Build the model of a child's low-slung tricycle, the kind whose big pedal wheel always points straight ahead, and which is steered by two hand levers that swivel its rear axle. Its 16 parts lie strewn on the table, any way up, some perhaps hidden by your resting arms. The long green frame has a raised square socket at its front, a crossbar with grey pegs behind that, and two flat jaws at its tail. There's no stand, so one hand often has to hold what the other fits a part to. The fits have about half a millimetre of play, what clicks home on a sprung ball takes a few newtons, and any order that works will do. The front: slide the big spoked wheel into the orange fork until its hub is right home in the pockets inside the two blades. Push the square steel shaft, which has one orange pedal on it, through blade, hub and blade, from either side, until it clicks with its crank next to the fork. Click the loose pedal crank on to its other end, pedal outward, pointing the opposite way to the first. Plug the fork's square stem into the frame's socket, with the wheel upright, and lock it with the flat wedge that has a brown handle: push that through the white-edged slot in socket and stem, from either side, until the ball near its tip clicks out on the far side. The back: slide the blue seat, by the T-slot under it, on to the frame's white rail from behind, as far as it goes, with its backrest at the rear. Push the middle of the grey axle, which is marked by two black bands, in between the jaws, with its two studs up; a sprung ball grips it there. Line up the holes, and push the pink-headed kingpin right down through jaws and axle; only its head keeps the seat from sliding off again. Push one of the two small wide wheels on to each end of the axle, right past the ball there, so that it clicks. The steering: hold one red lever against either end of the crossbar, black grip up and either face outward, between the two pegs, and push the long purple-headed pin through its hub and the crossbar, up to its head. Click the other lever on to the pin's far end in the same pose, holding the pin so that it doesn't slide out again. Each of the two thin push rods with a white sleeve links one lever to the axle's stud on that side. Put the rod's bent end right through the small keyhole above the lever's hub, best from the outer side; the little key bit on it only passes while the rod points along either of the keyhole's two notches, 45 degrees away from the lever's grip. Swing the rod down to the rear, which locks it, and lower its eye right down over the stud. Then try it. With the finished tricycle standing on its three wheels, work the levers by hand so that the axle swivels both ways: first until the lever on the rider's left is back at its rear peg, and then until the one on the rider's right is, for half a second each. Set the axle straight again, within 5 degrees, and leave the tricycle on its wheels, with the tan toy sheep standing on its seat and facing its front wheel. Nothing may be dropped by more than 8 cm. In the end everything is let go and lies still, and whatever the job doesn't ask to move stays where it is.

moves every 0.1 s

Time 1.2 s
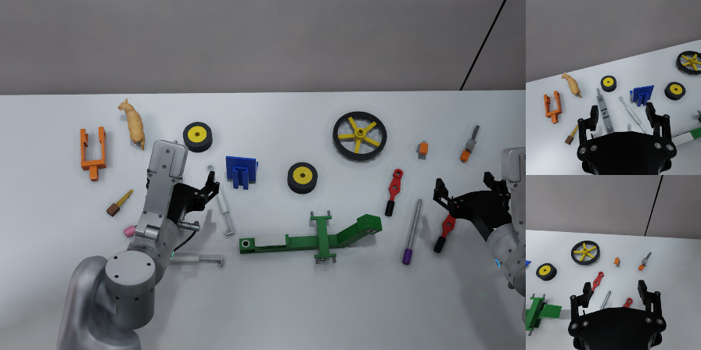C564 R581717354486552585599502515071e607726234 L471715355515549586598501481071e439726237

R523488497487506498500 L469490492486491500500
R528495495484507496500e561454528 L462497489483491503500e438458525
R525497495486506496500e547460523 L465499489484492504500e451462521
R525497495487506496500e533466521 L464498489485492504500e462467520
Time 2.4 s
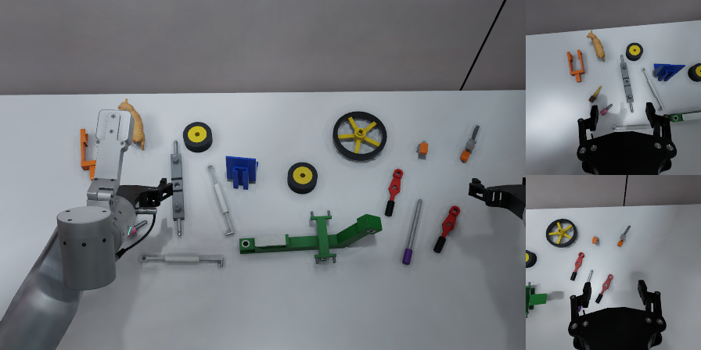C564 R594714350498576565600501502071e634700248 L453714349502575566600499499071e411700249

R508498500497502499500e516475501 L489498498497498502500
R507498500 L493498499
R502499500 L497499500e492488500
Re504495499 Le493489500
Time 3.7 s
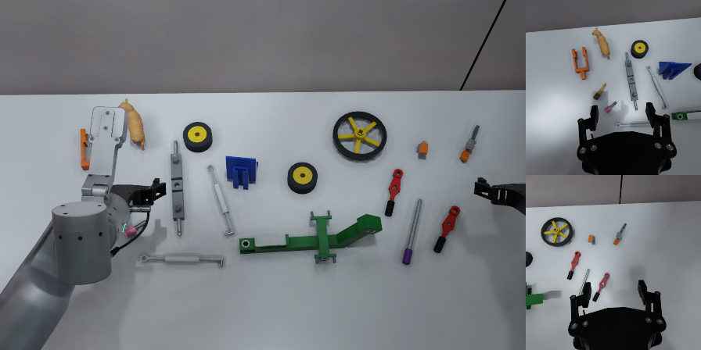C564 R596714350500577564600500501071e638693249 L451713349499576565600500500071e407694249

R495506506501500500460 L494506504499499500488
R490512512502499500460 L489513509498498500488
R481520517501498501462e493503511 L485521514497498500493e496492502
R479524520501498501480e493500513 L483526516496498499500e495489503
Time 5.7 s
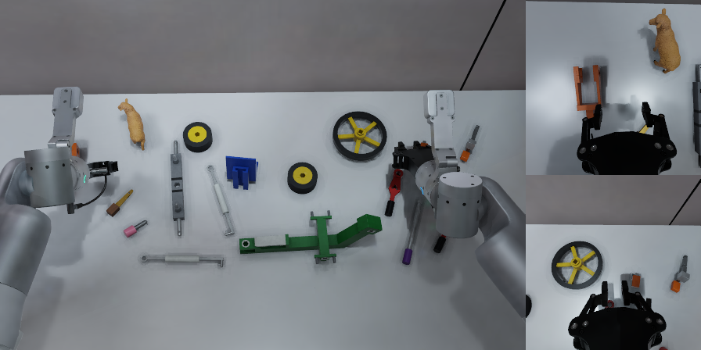C564 R568747385495567574600500507021e614703269 L422750374493586550599501512060e413688263

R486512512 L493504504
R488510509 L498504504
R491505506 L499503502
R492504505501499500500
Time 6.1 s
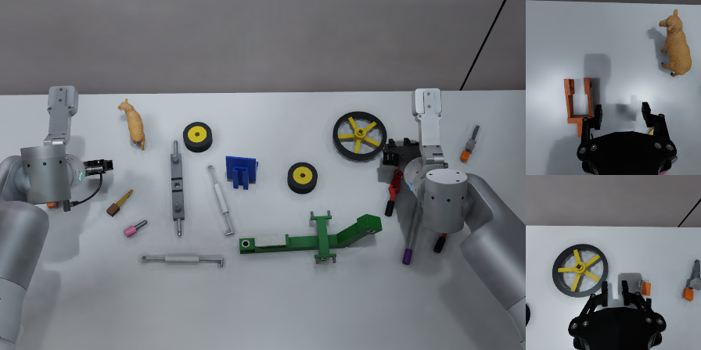C564 R566751389495566575600499507021e610703271 L421751375492587550599501513060e414687265

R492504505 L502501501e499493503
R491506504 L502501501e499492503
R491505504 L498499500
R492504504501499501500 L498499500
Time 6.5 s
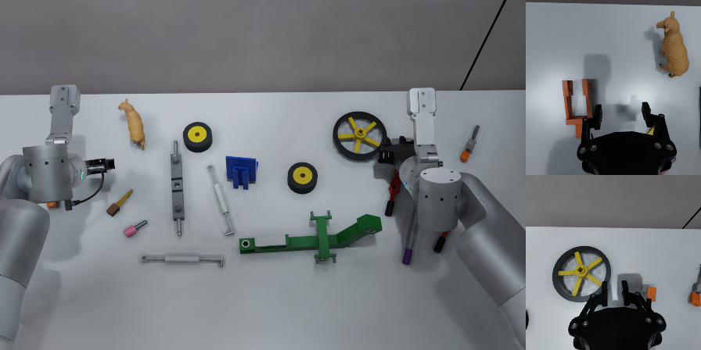C564 R564752390495566575600500508021e608703272 L421751375493586550599501513060e413686265

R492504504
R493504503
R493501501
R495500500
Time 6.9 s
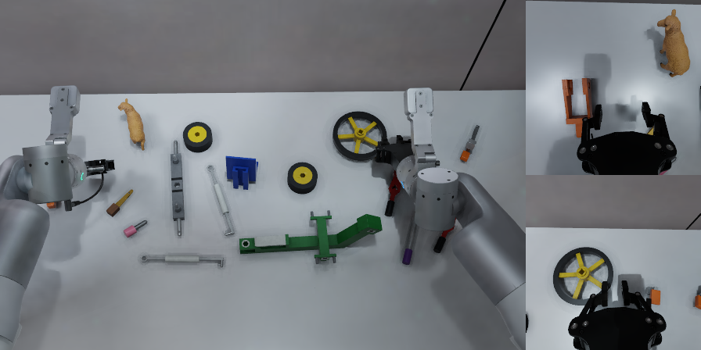C564 R563754391494565576600500508021e607703273 L421751375493587550599501513060e413686265

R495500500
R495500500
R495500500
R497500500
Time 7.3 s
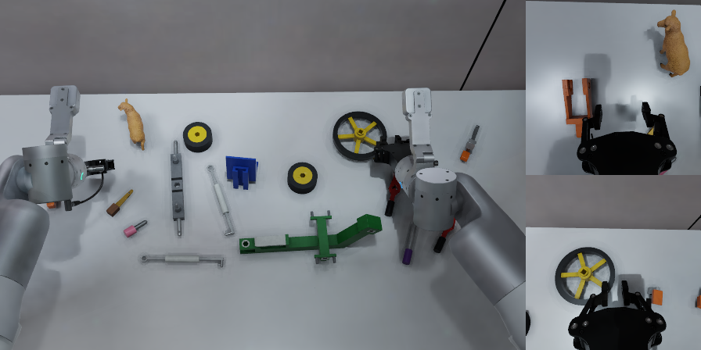C564 R562754391494565576600500508021e607703273 L421751375493586550599501513060e413685265

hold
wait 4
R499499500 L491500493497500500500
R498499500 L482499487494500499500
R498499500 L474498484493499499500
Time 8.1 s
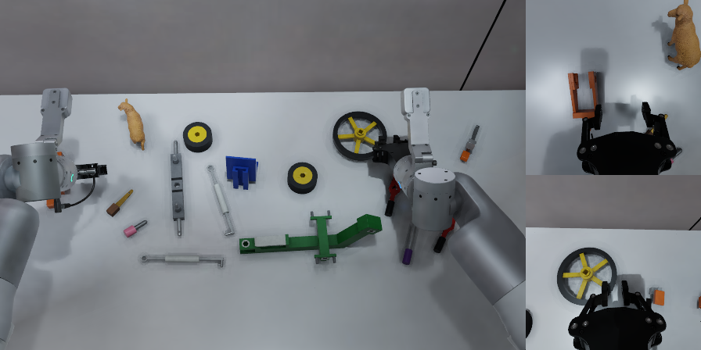C564 R562753391493565576600500509021e607703273 L417751372494589545599501512060e412684264

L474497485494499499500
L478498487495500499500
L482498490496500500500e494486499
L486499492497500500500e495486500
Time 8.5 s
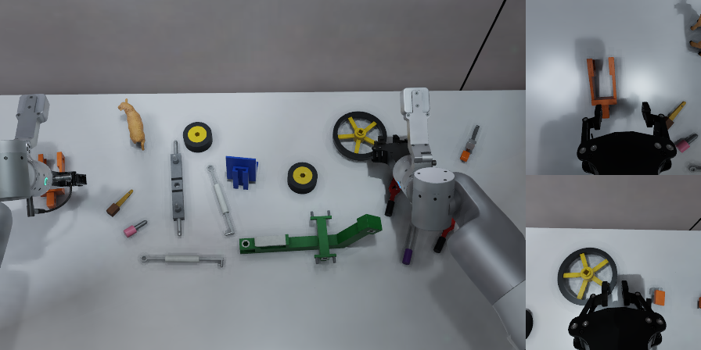C564 R561753391494565576600500508021e606703273 L409751366496592538599500512060e409680263

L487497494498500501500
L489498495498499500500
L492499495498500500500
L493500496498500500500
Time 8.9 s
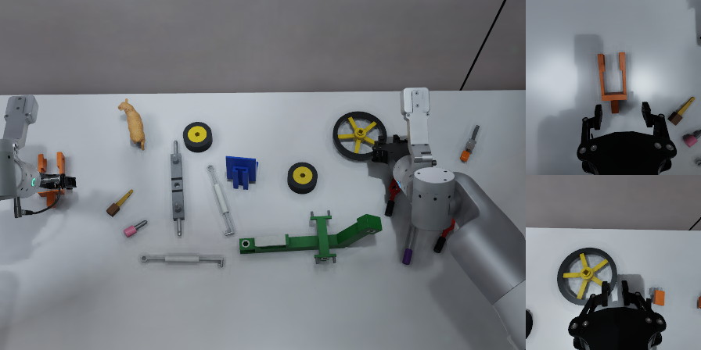C564 R562753391494565576600500508021e606703273 L406750364496593536599500513060e408678263

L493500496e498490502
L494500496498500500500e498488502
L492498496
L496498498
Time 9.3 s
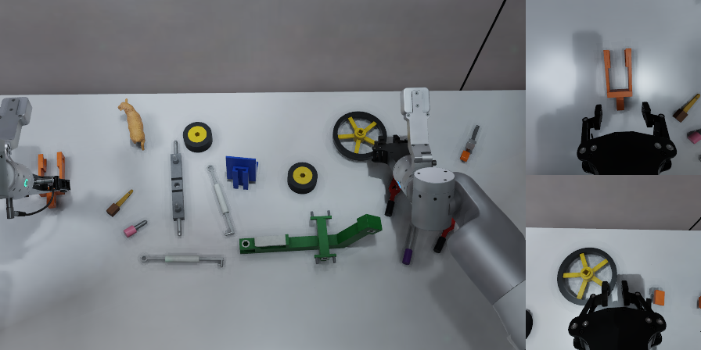C564 R562753391494565576600500508021e606703273 L403750363496594534599500513060e408675263

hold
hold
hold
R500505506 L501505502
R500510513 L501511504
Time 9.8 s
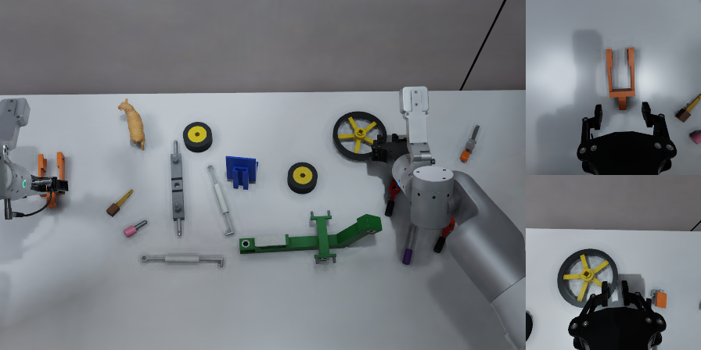C564 R561754393493565576600500509021e605703274 L403751363496594534599500513060e408675264

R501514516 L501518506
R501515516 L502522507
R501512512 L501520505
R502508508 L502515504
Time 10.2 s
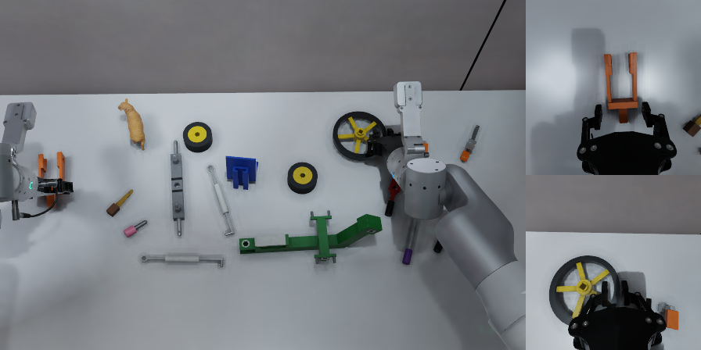C564 R561759399493565576600500508021e599702278 L402758366496594534599500513060e411677267

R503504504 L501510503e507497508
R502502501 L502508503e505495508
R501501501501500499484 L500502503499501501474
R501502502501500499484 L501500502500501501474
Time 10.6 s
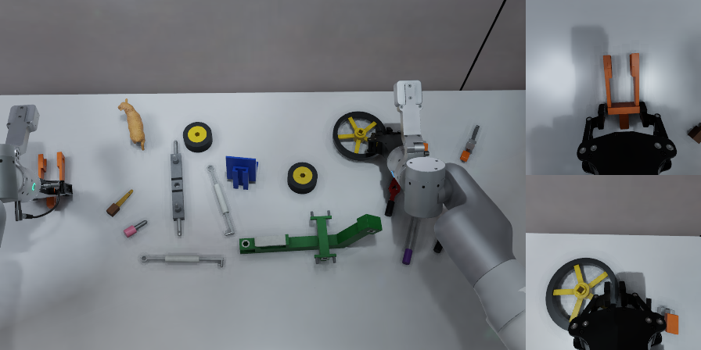C564 R561759400494565576600500508012e598701278 L402761366495594533599500513047e413676269

R500503501500500500486 L502500501500500500460
R501502500500500500491 L502500500500500500460
R501502500500500500491 L500500500500500500460
R501502500500500500491 L501500500500500500460
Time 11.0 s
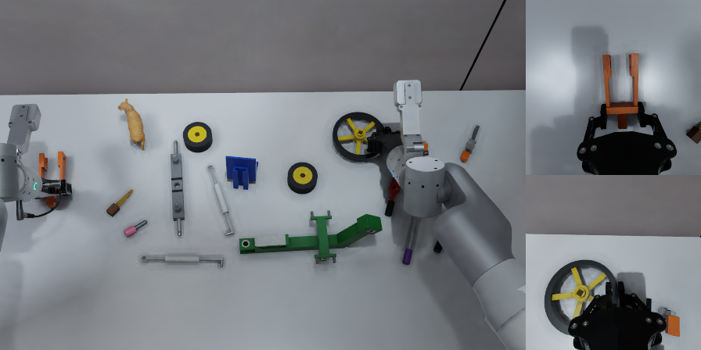C564 R561760400494564576600500508010e598701278 L403761366495594533599500513044e413676269

R501502500 L500500500
R501497499 L501496500
R501492499 L501492500
R501484500 L499484501
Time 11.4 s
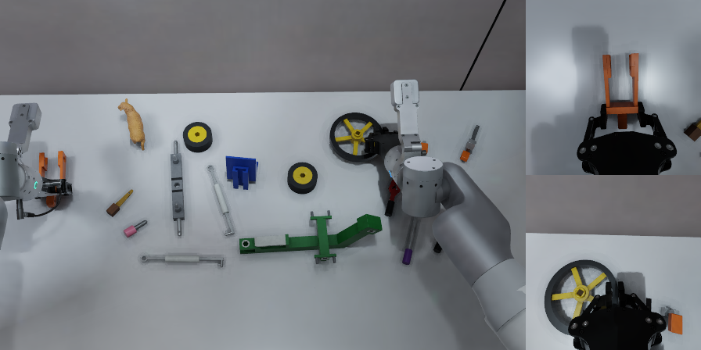C564 R559758399493565576600500509010e598701278 L403759366495594533599501512044e413675269

R505479502 L498478501
R505479503 L499480502
R505483502 L499485502
R505491501 L499492501e498491500
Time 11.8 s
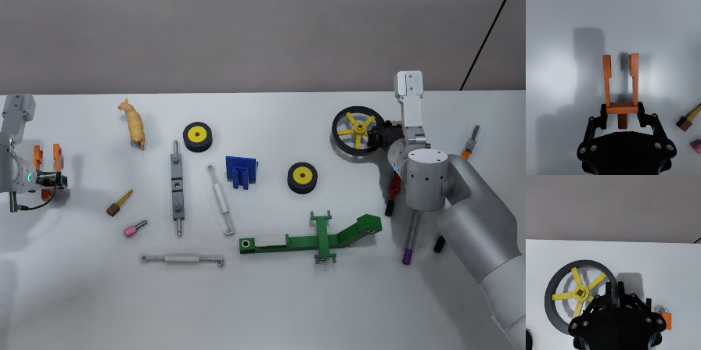C564 R560752399493565576600500509010e600700278 L403753366496594533599500513044e411673268

R504495502 L499496501e499493500
R505497502 L498498500
R505498502
R504498501
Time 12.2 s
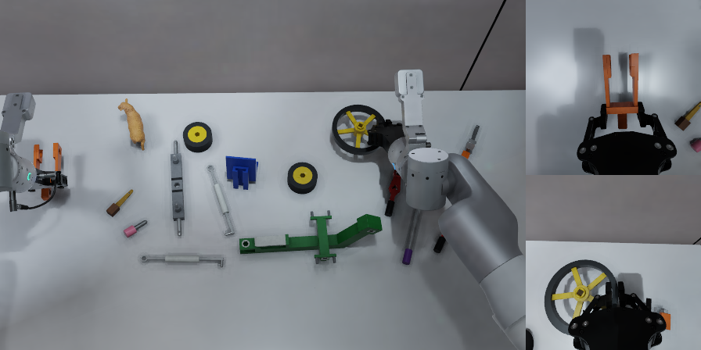C564 R560752399493565576600500509010e600700279 L403752366495594533599501513044e411671268

R504498501
R504498501
R502499501
hold
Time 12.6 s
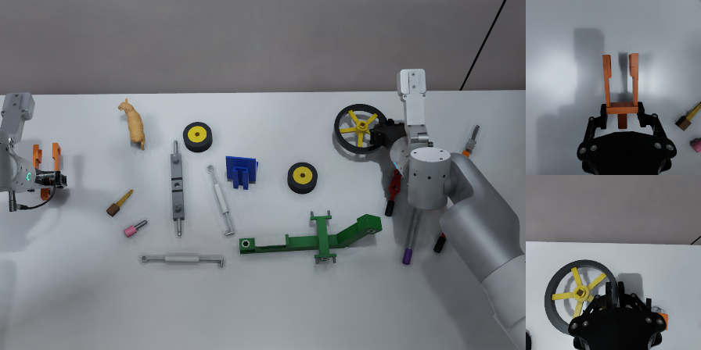C564 R561752400494565576600500508010e601700278 L403752366495594533599501513044e411671268

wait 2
L507498495501501498490
L515496490501502496490
L522495484501502494490
L527493481502503494490
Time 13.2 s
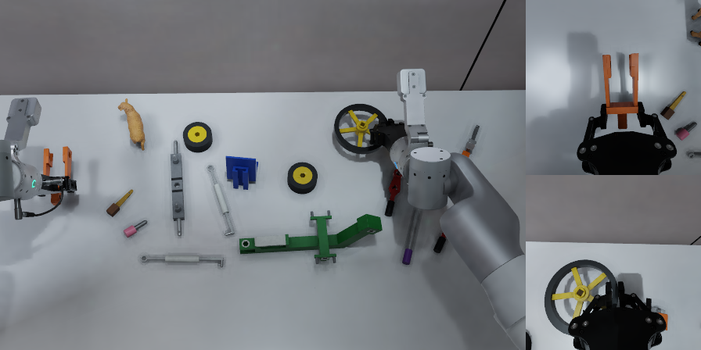C564 R561752400494565576600500508010e601700279 L410750362502594535599494510044e406671262

L527493480502504494490
R500500500 L529494481502504493490
L530494482503503493490
L531495482502503493490
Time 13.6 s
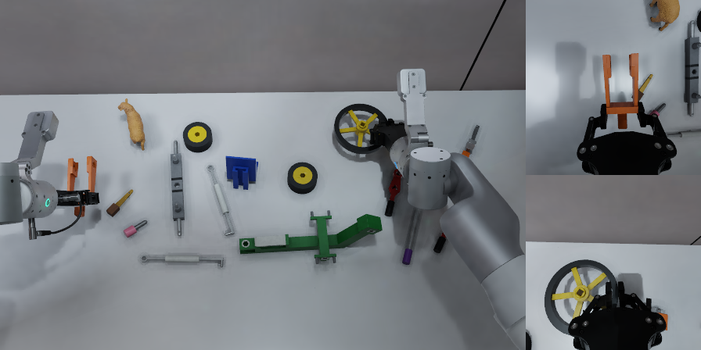C564 R561751400494565576600500508010e601700279 L423747355513591539599484505044e401670254

L531496484502504493490
L532496486503504493490
R500499500 L533496486502504493490
L534496487502504492490
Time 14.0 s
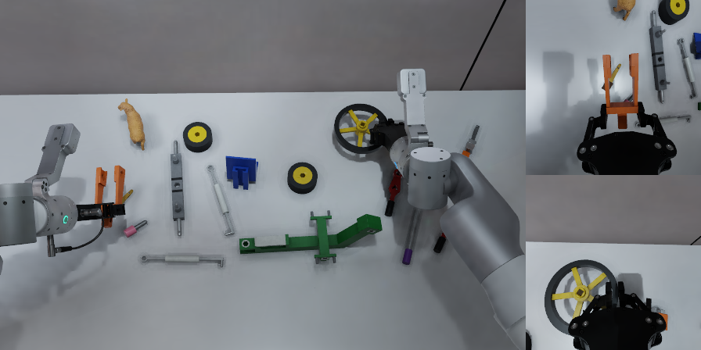C564 R561751400494565576600500508010e601700279 L436745350525588541596473499044e399670249

L535496489503504492490
L535497488502504492490
L536498489502504492490
R500500499 L535498491503504492490
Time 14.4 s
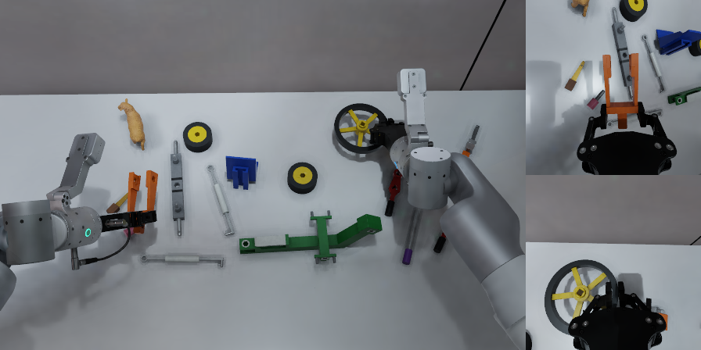C564 R561751400494564576600500508010e601700279 L451743347537582544592462493044e398670246

L536498491502504492490
L536498493502504492490
L537498494503505492490
L538500494502505492490
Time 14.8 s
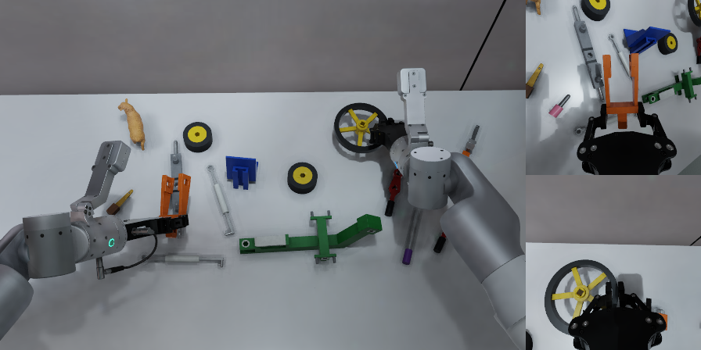C564 R561751400494564576600500508010e601700278 L465741344549575545587452486044e398672247

R500499501501499501491 L539501495502504492490
R498498502503499502491 L540500497503504491490
R498497503504499503491 L540501496502505491490
R494495504506498505491 L538503497502505492490
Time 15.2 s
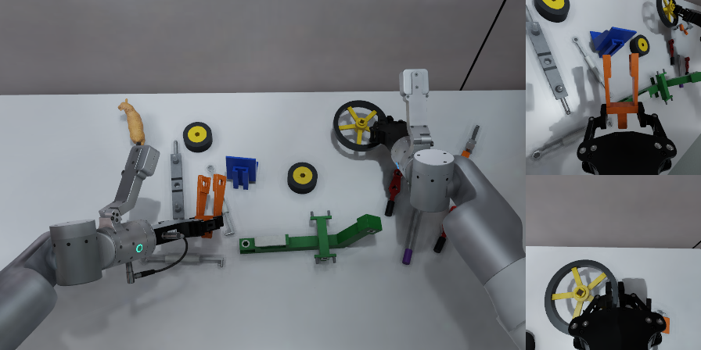C564 R560750401490560579599503510010e602700277 L480740344560566545579443479044e400675250

R495492505509497507491 L539503499502505492490
R494492504510496507491 L538503500502505492490
R495492503510496506491 L538503502502505492490
R494490502510496507491 L538503503502504492490
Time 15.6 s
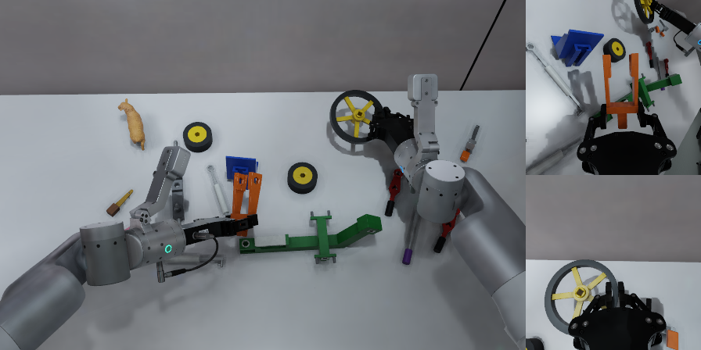C564 R557745403480546586598512516009e605702275 L495740345570557544570435472044e404679255

R494489501509496507491 L539504503503504492490
R495488499509496506491 L539505503502505492490
R494486498510495505491 L538505505502505492490
R495487497510495505491 L538504507503504492490e521522515
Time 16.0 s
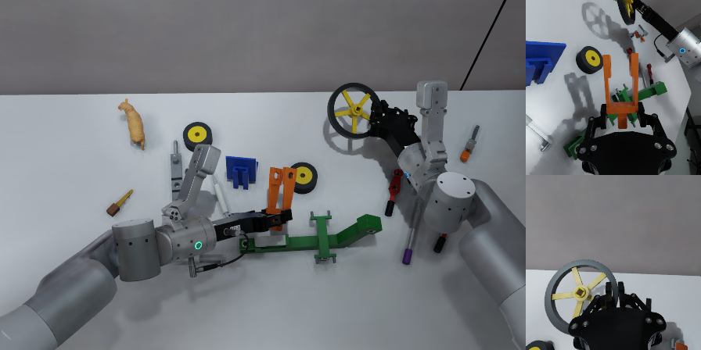C564 R555739403471531590595518524009e608704272 L510741348578546542561429465044e411685262

R495487495511495505491 L538506508502504492490e523523515
R495486493511495505491 L538506509501504492490
R495487492510494505491 L536506511502504492490
R496488491509495504491 L535505513503504492490
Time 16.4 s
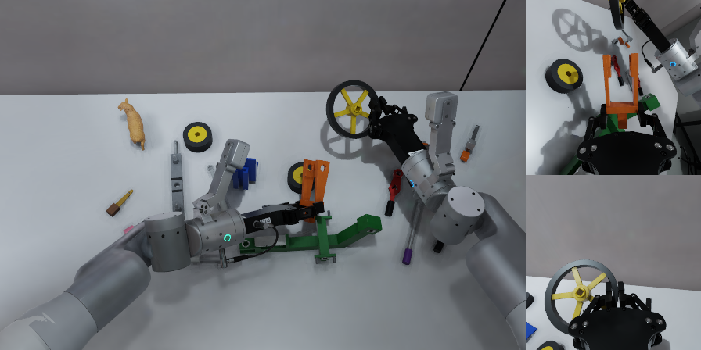C564 R553733400462514591592520535009e610706268 L524742353585535539550424459044e421693268

R497491489507496502491 L534508514502504493490
R496493488506496502491 L532508513502503494490
R497496493504497502491 L521505508501502497490
R497504489 L517504506500502497490
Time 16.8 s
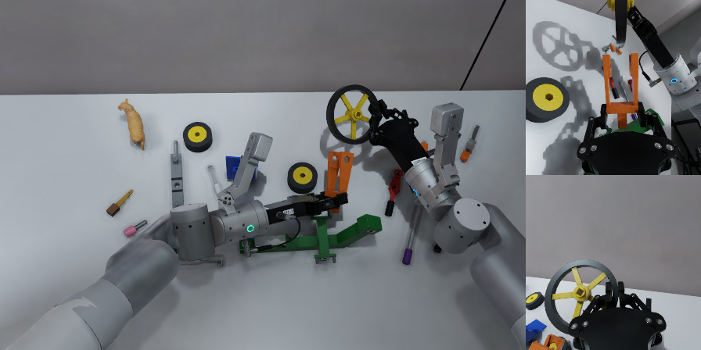C564 R552731396458507590589520540009e612708266 L534744358589527537543421455044e431697274

R497507484501500500491 L517504507501502496490
R497507487 L515504504501502498490
R496506489 L508502501
R498504490 L502501499
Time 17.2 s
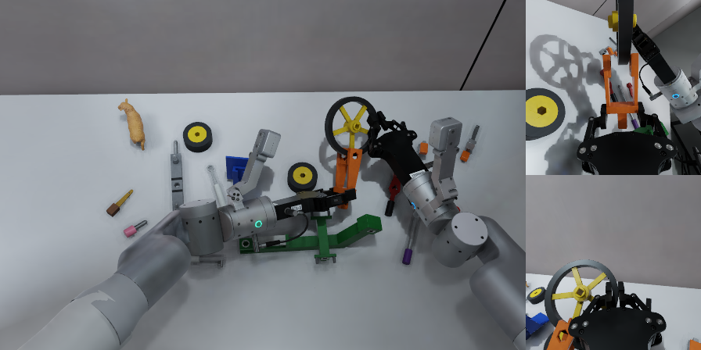C564 R551733392458506591590520540009e614709262 L538745360590525536540421454044e436698276

R498505490 L502500499
R498505492 L502501499
R498504493e499506494 L502501498
R498504493e500506493 L501500498
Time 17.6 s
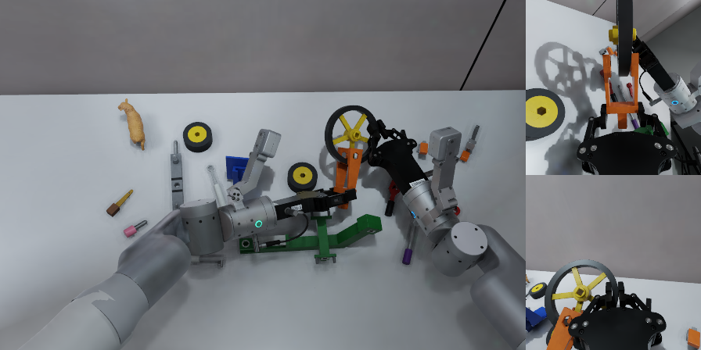C564 R551734389458506591590519540009e615710260 L538745360590525535540421454044e436698276

R497504493
R496503493
R498501496
hold
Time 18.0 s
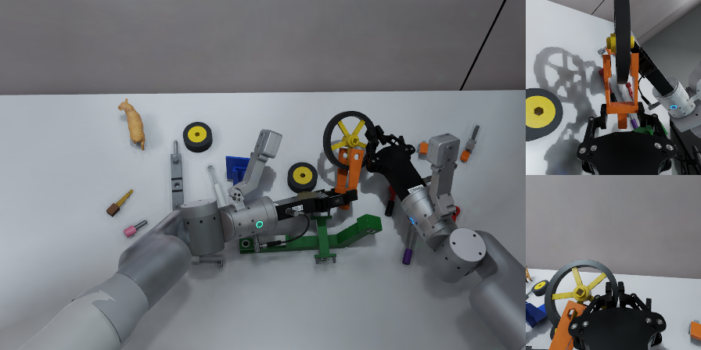C564 R551736387458506591589520540009e615711259 L538745359590525535540421454044e436698276

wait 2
R500501500
hold
R501502499
R503503499
R503503499
R502502498
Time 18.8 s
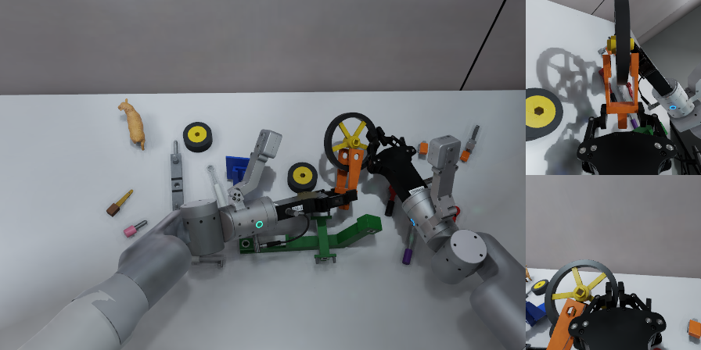C564 R551736386458506591590520540009e615712258 L538745359590525535540421454044e436698276

R501502497
R500502497
R499502497
R499502497
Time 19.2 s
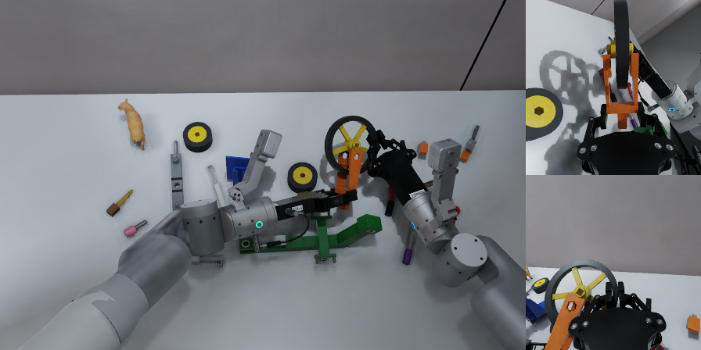C564 R551737385458506591589520540009e616712257 L538745359590525535540421454044e436698276

R499502496
R499501496
R499501497
hold
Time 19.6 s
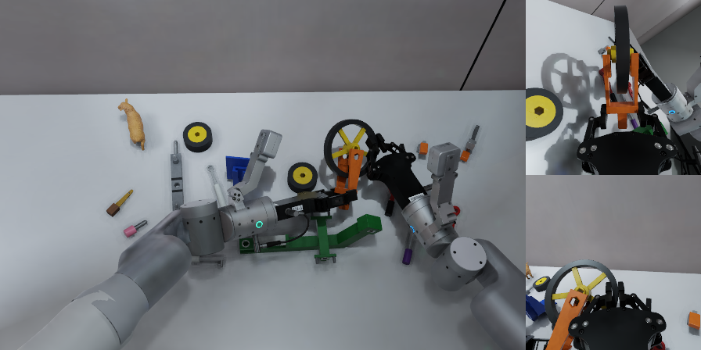C564 R551738384458506591589520540009e616712257 L538745359590525535540421454044e436698276

hold
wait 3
R500501498
R500502496
R499504494
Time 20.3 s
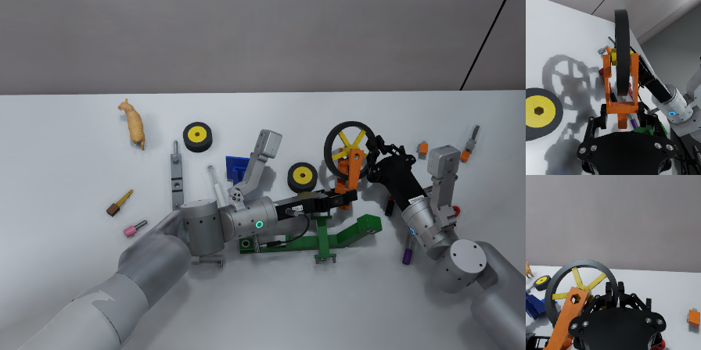C564 R551738383458506591589520540009e617712256 L538745359590525535540421454044e436698276

R498504493
R499503495
R499502497
R499501498
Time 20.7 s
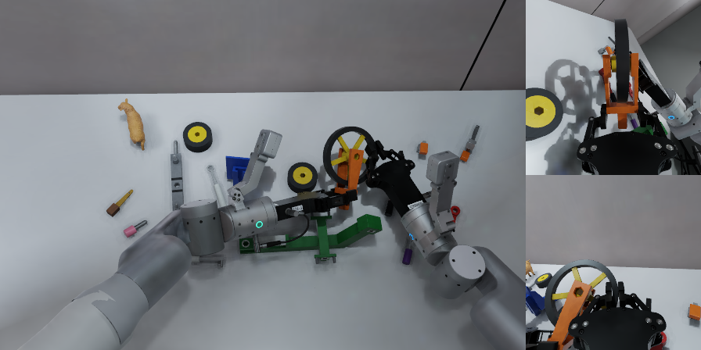C564 R551739381458506591590520540009e617713255 L538745359590525535540421454044e436698276

hold
hold
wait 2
R500500498499499500514
R500500498499499500509
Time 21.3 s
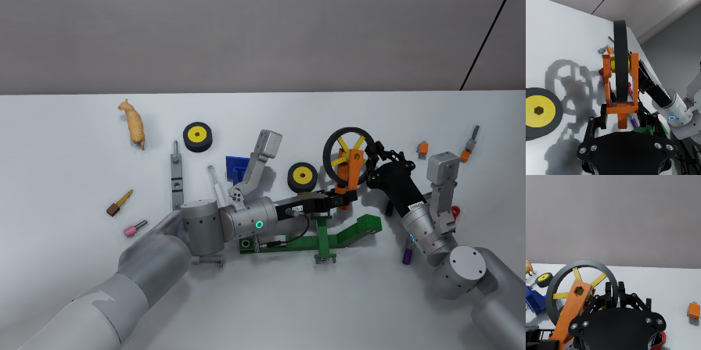C564 R551739381458507590589520540014e618712254 L538745359590525535540421454044e436698276

R502500495500500500506
R503500492
R508500484
R511498477
